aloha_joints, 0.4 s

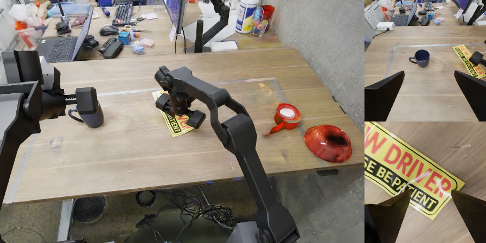R joints 25 139 120 -65 10 67, 461 -66 34, 17 -11 -98, -67 -74 -3, 68. L joints 1 70 74 -45 1 1, 349 252 289, 76 -1 -65, -1 -100 0, 86. Camera -120 15 723, 64 -9 -76, -14 -99 0
[0.014, 1.213, 1.297, -0.791, 0.014, 0.019, 1.00, 0.435, 2.430, 2.102, -1.135, 0.170, 1.163, 0.80]

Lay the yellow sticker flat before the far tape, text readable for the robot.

[0.014, 1.213, 1.297, -0.791, 0.014, 0.019, 1.00, 0.435, 2.437, 2.087, -1.119, 0.166, 1.163, 0.81]
